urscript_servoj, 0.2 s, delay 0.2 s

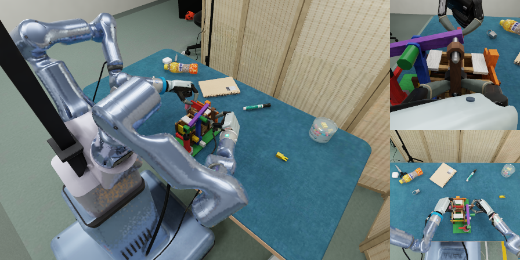R joints 10 -98 49 -81 -129 18 59, 401 -123 130, -8 93 -35, 100 9 1, 13, tips -6 78 131, -4 116 138, -12 86 85, -30 85 81, -49 91 78. L joints -74 -93 -10 -109 14 78 10, 398 -15 155, 0 -77 -64, 100 5 -6, 6, tips -8 79 131, -6 111 137, 5 86 86, 23 87 81, 41 93 79. Camera -130 -521 780, 49 47 -73, 68 -73 0
servoj([0.1797, -1.7117, 0.8602, -1.4220, -2.2583, 0.3058, 1.0250]) # right
rq_move(222) # right
set_thumb([-0.006, 0.078, 0.131]) # right
set_index([-0.004, 0.116, 0.138]) # right
set_middle([-0.012, 0.086, 0.085]) # right
set_ring([-0.030, 0.085, 0.081]) # right
set_little([-0.049, 0.091, 0.078]) # right
servoj([-1.2860, -1.6232, -0.1663, -1.8943, 0.2516, 1.3652, 0.1781]) # left
rq_move(240) # left
set_thumb([-0.008, 0.079, 0.131]) # left
set_index([-0.006, 0.111, 0.137]) # left
set_middle([0.005, 0.086, 0.086]) # left
set_ring([0.023, 0.087, 0.081]) # left
set_little([0.041, 0.093, 0.079]) # left

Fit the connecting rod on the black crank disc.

servoj([0.2144, -1.7005, 0.8608, -1.4338, -2.2590, 0.2666, 1.0160]) # right
rq_move(255) # right
servoj([-1.2862, -1.6229, -0.1654, -1.8945, 0.2520, 1.3649, 0.1773]) # left
rq_move(255) # left
